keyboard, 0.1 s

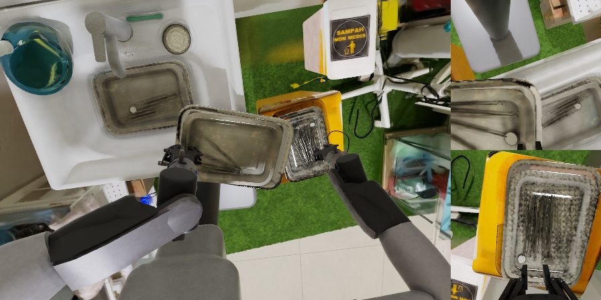R 338 888 -303, 3 100 -8, -92 0 -38, 21. L -109 621 -213, -14 99 0, -98 -13 16, 17. Camera 747, -1 94 -33, 100 1 0

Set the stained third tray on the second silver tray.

R> x1 L> a10 w2 x17
